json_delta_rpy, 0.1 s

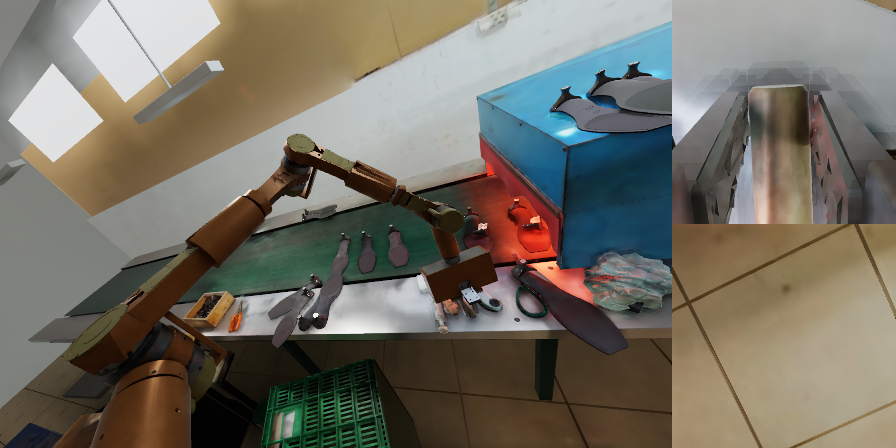R 524 -415 -345, 34 2 -94, 1 -100 -1, 84. L 705 186 24, -18 -19 -97, -72 69 0, 17. Base. Head 45 40. Camera 327 24 617, 52 71 -47, 59 -70 -40

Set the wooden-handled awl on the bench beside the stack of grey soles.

{"left": {"position": {"x": -5.0, "y": -4.1, "z": -0.1}, "rotation": {"roll": 0.1, "pitch": 0.1, "yaw": -0.2}, "grip": 0.00}}
